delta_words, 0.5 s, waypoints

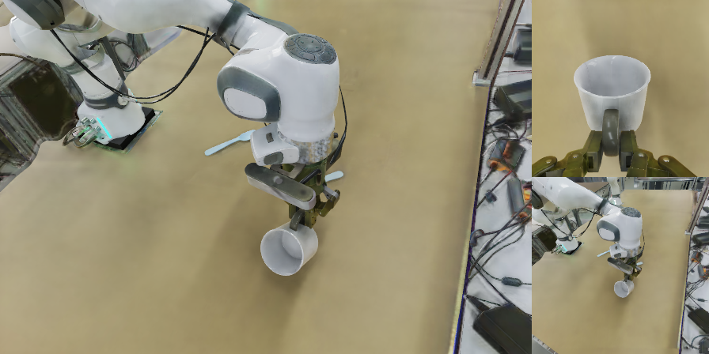R -3 627 436, -7 100 -5, -83 -4 55, 17. Camera 750, -9 75 65, 99 12 0

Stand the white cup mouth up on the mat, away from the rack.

R left 1 down 31 near 17 tipnear 36 tipleft 22 close 17
